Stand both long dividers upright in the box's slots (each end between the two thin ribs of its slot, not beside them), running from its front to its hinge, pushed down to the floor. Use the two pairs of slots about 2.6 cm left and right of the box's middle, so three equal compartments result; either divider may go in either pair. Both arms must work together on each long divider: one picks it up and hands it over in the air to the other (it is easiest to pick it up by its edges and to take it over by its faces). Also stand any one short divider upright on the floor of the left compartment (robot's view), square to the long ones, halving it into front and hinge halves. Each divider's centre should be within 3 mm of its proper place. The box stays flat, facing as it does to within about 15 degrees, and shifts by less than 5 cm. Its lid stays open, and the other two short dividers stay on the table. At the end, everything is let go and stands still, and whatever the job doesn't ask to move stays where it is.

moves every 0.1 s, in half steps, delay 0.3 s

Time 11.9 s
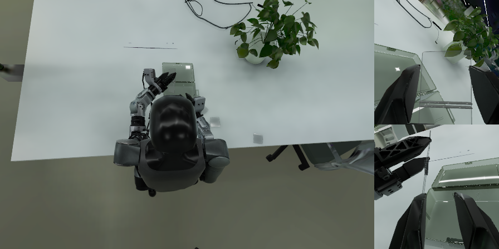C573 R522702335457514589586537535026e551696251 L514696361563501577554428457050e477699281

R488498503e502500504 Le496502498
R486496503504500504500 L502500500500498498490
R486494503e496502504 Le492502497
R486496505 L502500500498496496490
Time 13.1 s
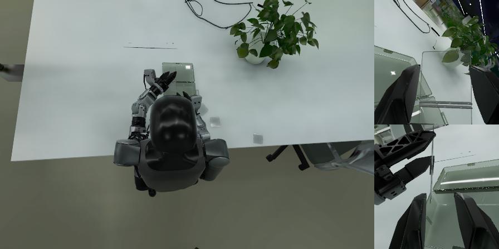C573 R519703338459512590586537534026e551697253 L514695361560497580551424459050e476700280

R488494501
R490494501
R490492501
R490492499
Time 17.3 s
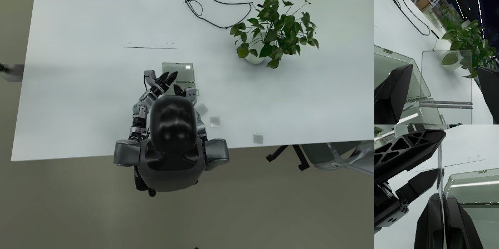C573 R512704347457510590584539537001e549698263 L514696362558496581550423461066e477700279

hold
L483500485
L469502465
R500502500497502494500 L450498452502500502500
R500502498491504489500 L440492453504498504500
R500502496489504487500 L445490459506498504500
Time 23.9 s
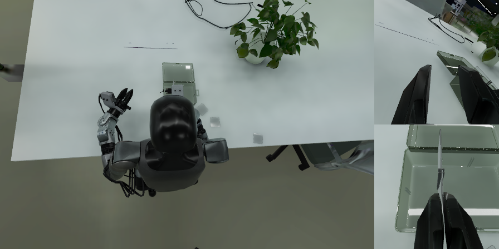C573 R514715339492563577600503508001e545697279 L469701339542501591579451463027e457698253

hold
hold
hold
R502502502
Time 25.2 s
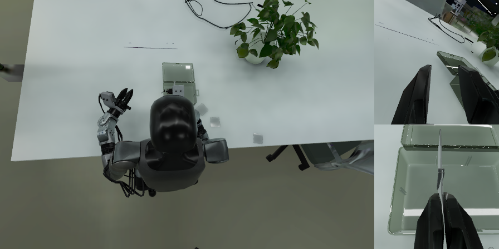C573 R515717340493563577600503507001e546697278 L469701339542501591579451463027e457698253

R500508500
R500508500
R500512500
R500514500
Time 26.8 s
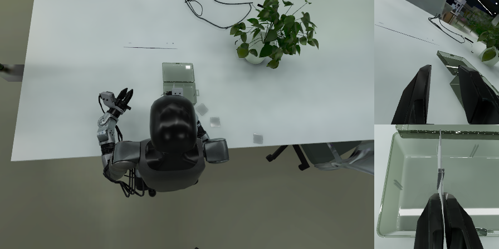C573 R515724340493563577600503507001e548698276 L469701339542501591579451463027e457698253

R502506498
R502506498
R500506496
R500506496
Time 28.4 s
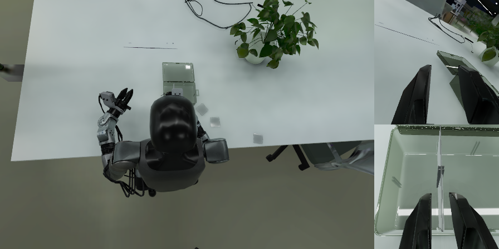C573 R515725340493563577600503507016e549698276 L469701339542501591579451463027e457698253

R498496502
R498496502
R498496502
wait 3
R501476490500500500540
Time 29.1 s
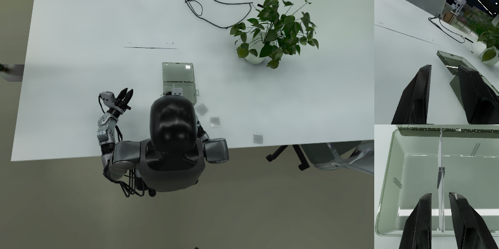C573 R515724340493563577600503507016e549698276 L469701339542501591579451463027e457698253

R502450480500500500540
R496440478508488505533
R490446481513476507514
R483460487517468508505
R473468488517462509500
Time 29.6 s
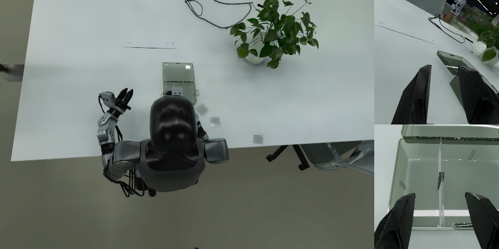C573 R515720339493562578600503507049e547698276 L469701339542501591579451463027e457698253

R473478488517460509500
R475480490517462509500
R477482490517462508500
R479484490517462508500
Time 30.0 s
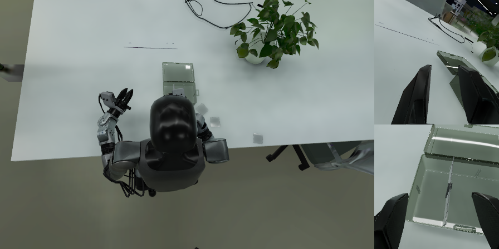C573 R512711336474553581596505527063e555697276 L469701339542501591579451463027e457698253

R481488488516462505500
R483488487516462503500
R487492487514460499500
R489494487514460499500
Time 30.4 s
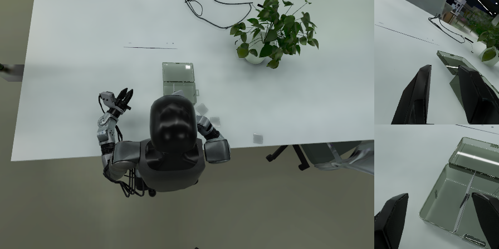C573 R508709334452544576586505551063e565693277 L469701339542501591579451463027e457698253

R491498485512460497500
R493498485512462497500
R497502486513462493500
R499504486513462493500
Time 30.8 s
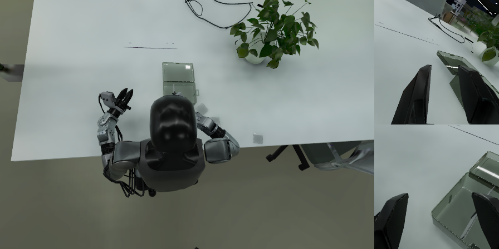C573 R506708331434538564570501571063e572689277 L469701339542501591579451463027e457698253

R503506484511460491500
R506508482511460489500
R509510483509460487500
R511514483507462485500
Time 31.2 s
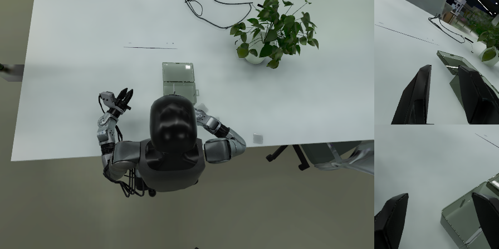C573 R504708327420537548550495587063e577684279 L469701339542501591579451463027e457698253

R515516483507462485500
R518518481506462482500
R522520482506464480500
R524522482504464480500e503488512
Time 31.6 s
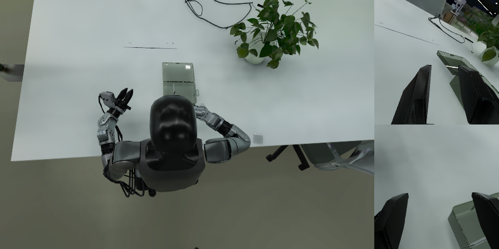C573 R505710322413541527525489596063e579680282 L469701339542501591579451463027e457698253

R529524484502464478500
R531524487502464478500
R535522487502466476500
R537526485502468474500
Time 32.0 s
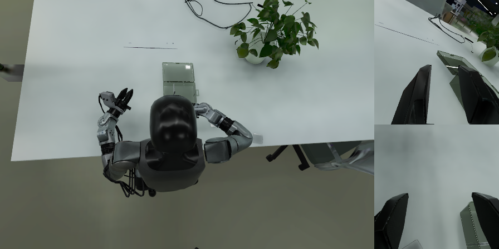C573 R508713317413549506499487599063e580677285 L469701339542501591579451463027e457698253

R541526487500468474500
R543526490498468474500
R545526494498472474500
R543522496498476476500
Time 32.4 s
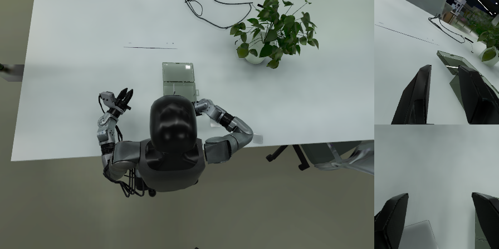C573 R512717313421560486474489596063e580675289 L469701339542501591579451463027e457698253

R536518499500482478500
R532514503500486482500
R526512504499490486500
R523510508499494488500
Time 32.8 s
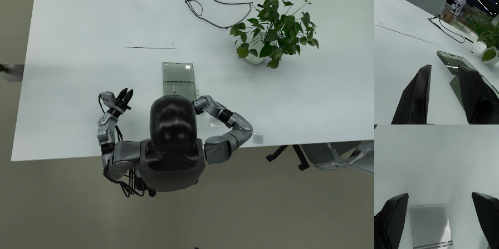C573 R518720310435570470455496589063e579673292 L469701339542501591579451463027e457698253

R519508508501494490500
R519506510501494490500
R519506510501494490500
R515504509503498492500
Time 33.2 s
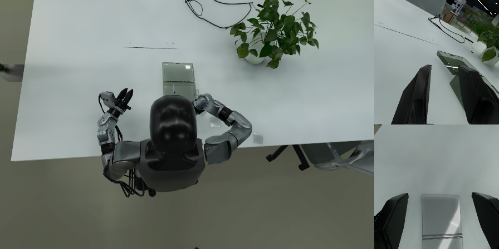C573 R522723309443574464448502585063e578673294 L469701339542501591579451463027e457698253

R511502511
R507498513
R507498515
R507498515
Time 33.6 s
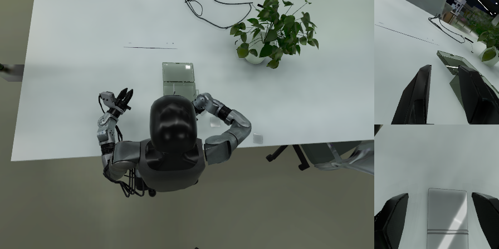C573 R524724308448576460444505583063e577672295 L469701339542501591579451463027e457698253

R507498515
R507498513
R505496510
R501498506
hold
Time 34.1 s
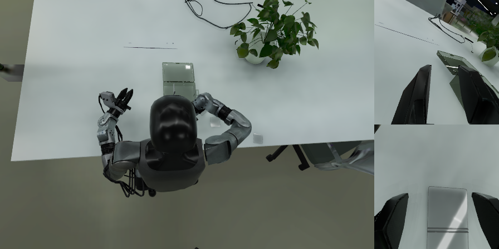C573 R524724309449577461444504583063e577672295 L469701339542501591579451463027e457698253

hold
R492514499
R486524499
R484530499
R486528497
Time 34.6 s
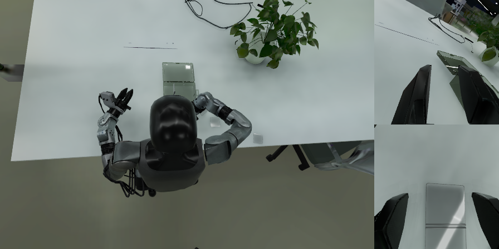C573 R525724310449577462445504583063e577672295 L469701339542501591579451463027e457698253

R492520495
R496516496
R496516496
R497518494
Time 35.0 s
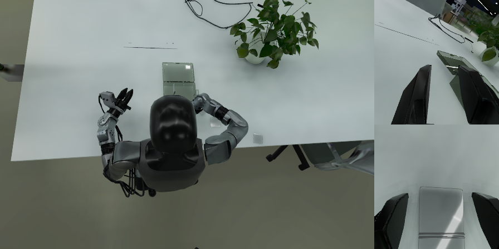C573 R522727310449577462445504583063e575675295 L469701339542501591579451463027e457698253

R497518494
R499518492
R499520492
R499514492
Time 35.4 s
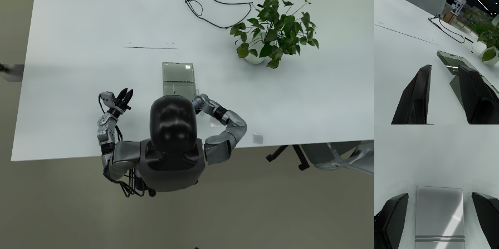C573 R522730310449578463445503583063e574676295 L469701339542501591579451463027e457698253

R499508492
R499504492
R499504492
R499504492
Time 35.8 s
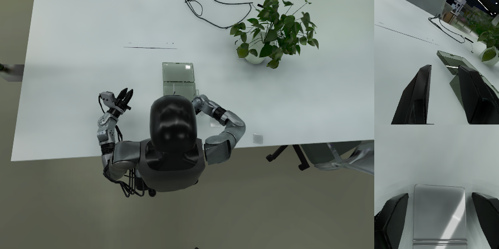C573 R522732310449578463445503583063e573677295 L469701339542501591579451463027e457698253

R499504492
R499504494
R498502496
R498502496
R500502496
hold
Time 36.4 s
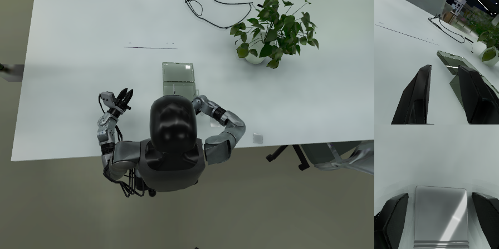C573 R522732310449577463445503583063e573677295 L469701339542501591579451463027e457698253

hold
R500502498498500500460
R500502498498500500460
R502502498498500500460
R504502500498500500460
R504502500498500498460
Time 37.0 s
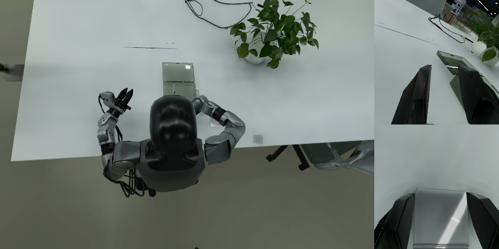C573 R521732310448577463445503583050e573677295 L469701339542501591579451463027e457698253

R504502500
R504502500
hold
hold
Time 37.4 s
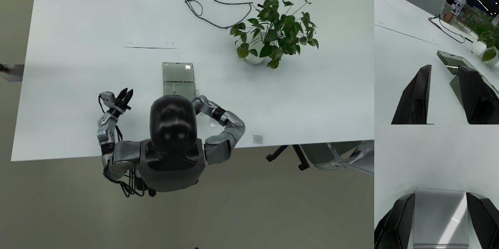C573 R521732310448577462444503583050e573677295 L469701339542501591579451463027e458698253

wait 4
R502476504500504500490 L508500499502498502500
R499448506500504502490 L518500498
R482426519499514516490 L532498497504498504500
R463416533500522528490 L541498495503498506500
R467438531502520524490 L530498497503498506500
R469444533500524526490 L532496497504498504500
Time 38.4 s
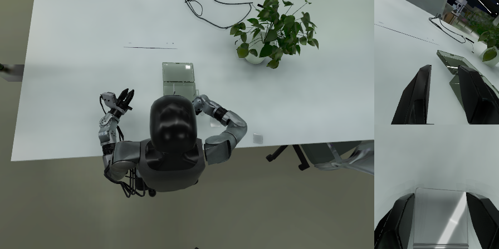C573 R522729309448577463446505584050e575676295 L470702339541501591580452464027e459699252

R469442539499528530490 L538498497504498504500
R466438547499532534490 L549498494
R468438551499534536490 L551496494503498506500
R469440554497534536490 L552496496503498506500
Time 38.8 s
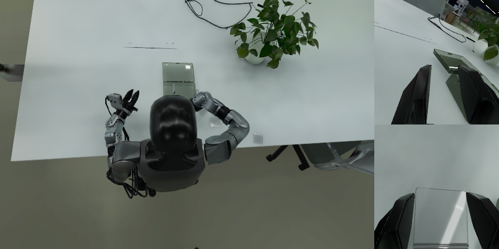C573 R517720313434569469457500590050e576674294 L476702338540501592582455465027e462699250

R471444554495536536490 L552496496503500506500
R475446556493536534490 L552496496
R479448556493536534490 L552498496502500504500
R483450557493536534490e487522493 L554496497504498504500
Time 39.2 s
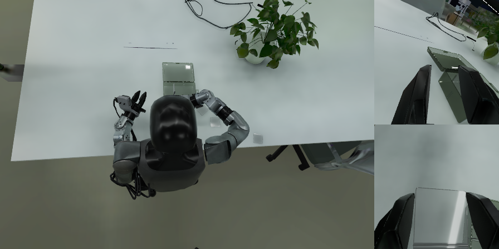C573 R511712320418554482476496597050e576676293 L484702338538501592584458466027e467700248

R487454557491536533490e487524491 L554496497
R491454557491536533490 L554496497504500504500
R496464542496524522490e492510499 L538496497e516500499
R499466540494522524490 L538498497
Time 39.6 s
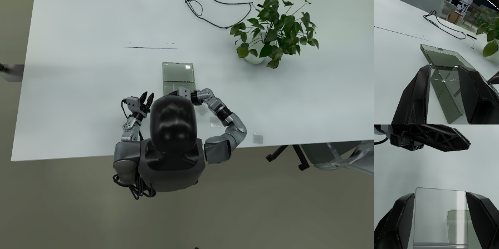C573 R507706327407538497497500600050e575679292 L492702337537502593586460467027e471700247

R499474530497516516490e494506501 L528500498e504500500
R499472536494522522490 L538500499502500502500
R500476526497516516490e496504500 L528500500e500500502
R500480520499510510490e496502502 L522496500e492502503
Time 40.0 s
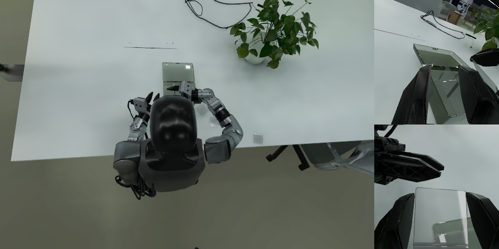C573 R505702333404526510511506599050e573682290 L497702337536501593587463467027e474700247

R502476528497514514490 L530496501
R502476526497514514490e494504501 L528496500e499502506
R503472534492520521490 L538496503502500498500
R504478526495514516490e494506499 L530498503e499502508
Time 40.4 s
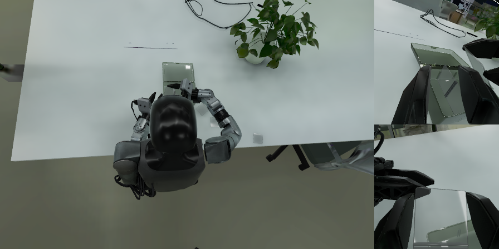C573 R505701336403520517519511598050e572683290 L500702337536502593588466467027e474700247

R503476534492520521490 L538498503
R504480526495516514490e494506499 L530498501e499502510
R505478533490520519490 L535496509502500500500
R506480525495514514490e494504499 L527496508e501504516
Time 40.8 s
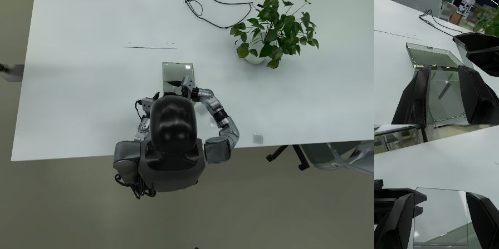C573 R504699340404513524526517595050e571684290 L504702338535501594588465468027e474700248

R507476533492520521490 L533498513502500502500
R509480537486524525490 L530496507
R510478543481530531490 L526494502
R510478543481530531490 L522494496500508498500
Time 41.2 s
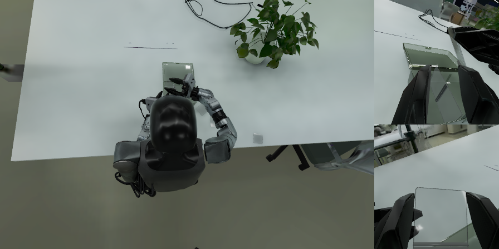C573 R505698344406507534535525590050e569686289 L507703340533502594589467469027e474701251

R512478543481528533490 L516498497500506498500
R516484544479528530490 L512496499
R519488540479528530490 L510492499
R514488527486520521490 L510496499
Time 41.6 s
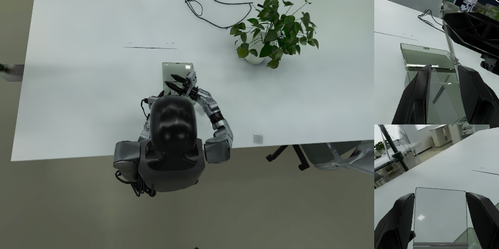C573 R505697350412499547543539581050e566688288 L509703340533502594589467469026e475701252

R514490523488516519490 L506498499
R512490521489516517490
R512492521488516519490
R509490515491512515490
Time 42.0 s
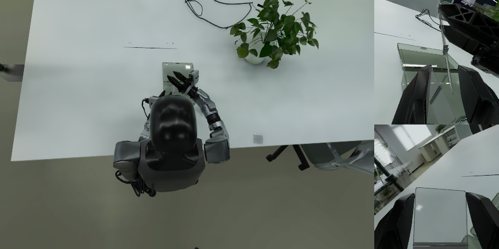C573 R507696356421493561547557567050e562691287 L511702340534501594589467468026e475701252

R509490515491510513490
R509490513491510515490
R509490513491512517490
R509492513489512517490
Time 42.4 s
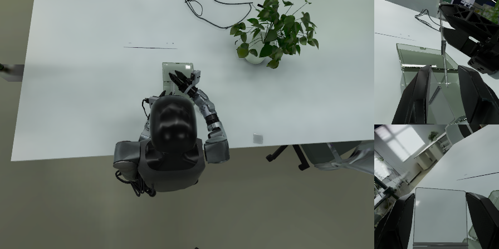C573 R509696358427492568548565559050e561692286 L511702340535501594589467467026e475701252

R507490509493508511490
R503488506499504508490
R500486502
R498484502
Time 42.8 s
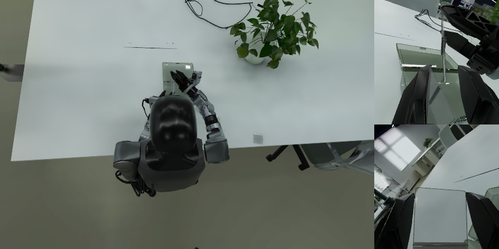C573 R510697360433492573546573550050e559693285 L511702340535501594589467467026e475701252

R498484504
R498484504
R498486502
R498488502
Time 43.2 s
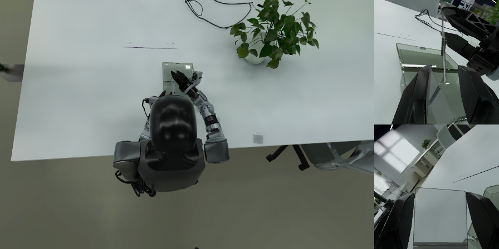C573 R511697360433492574546575548050e559693285 L511702340535501594589467467026e475701252

R498490502
R498496500
hold
hold
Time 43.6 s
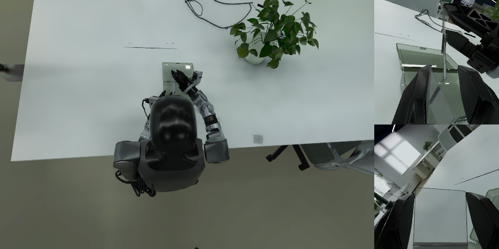C573 R511696361434491574545575549050e559693285 L511702340535501594589467467026e475701252

hold
hold
Re500500500 Le494500503
L507500513
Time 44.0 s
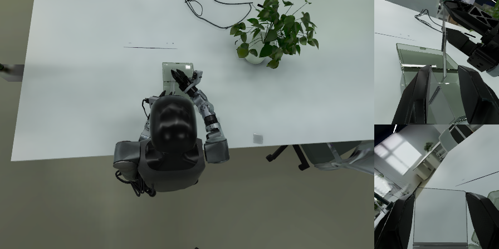C573 R510695361434490574545574550050e559693285 L511702340535501594589467467026e475701252

L512500523496500500500
Re500500500 L509502517e498504522
L505506514
L505506512
L507504517
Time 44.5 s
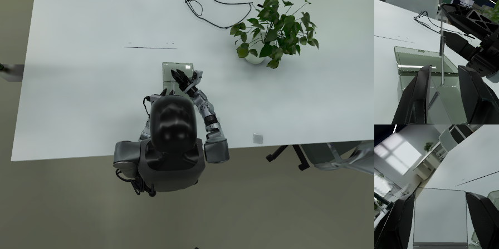C573 R510695361434490574544574550050e559693285 L512701342535500594589467467026e475702255

L505504514
Re500500500 L501504510e497502512
L499504510
L501504510
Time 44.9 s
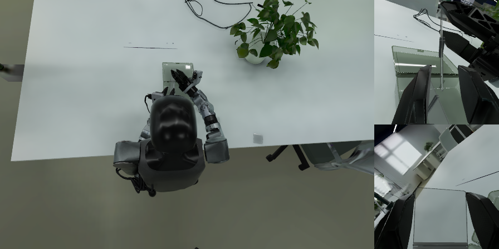C573 R510695361434490574544574550050e559693285 L514702345535502594588467467026e475702258

L503500512
L503500512
L499500508
L498502504
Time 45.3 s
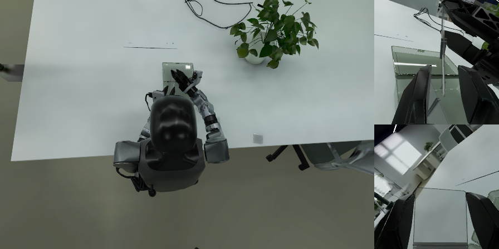C573 R510695361434490574544574550050e559693285 L514702346535502594589467468026e475703260

L498500504498498498473
L498500504498498498473
L496500504500500498487
hold
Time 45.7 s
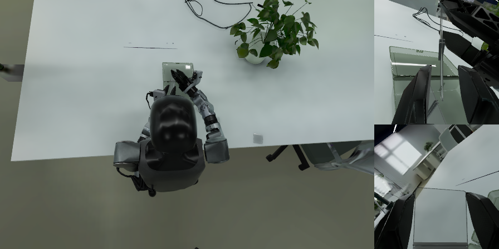C573 R510695361434490574544574550050e559693285 L515702347535502594588467467020e476703261

hold
hold
hold
hold
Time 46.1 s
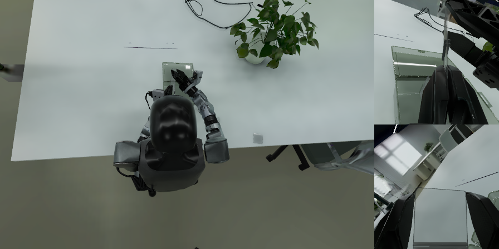C573 R510695361434490574545574550050e559693285 L514703348534503594589466468001e476703261

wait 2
R500500500498500498519
R500500500498500498519
R498500500500500500515
R504496504 L496502500
R504498504 L496502500
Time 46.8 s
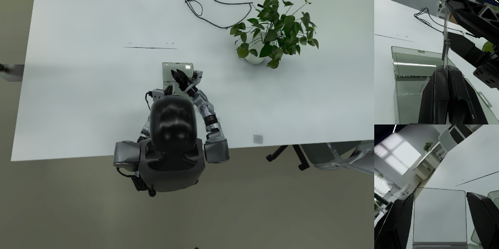C573 R510696361434491574545574550058e559693285 L514702348535502593588466467001e475703261

hold
hold
R519500484
R541504467
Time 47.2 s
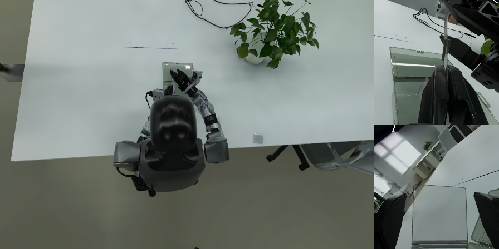C573 R510696361434491574545574549067e559693285 L514702348535502594588466467001e475703262

R533498471e525502470 Le494500503
R540494475500498500500 L502502500494496503500
R555498473500498496500 L504500500490494505500
R573506466499498494500 L508498501487494507500
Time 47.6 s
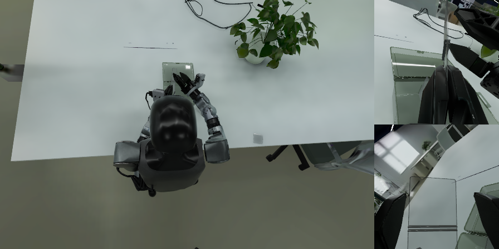C573 R515697358434491575546574549067e562693282 L514702348535502594588466468001e475703262

R546498478e528492476 L506498499492498505500e499500510
R550498484500500496500 L510500499487496509500
R533498491e517492489 L508500499492496505500e497500514
R523500494e513494493 L506498499494498503500e493500513
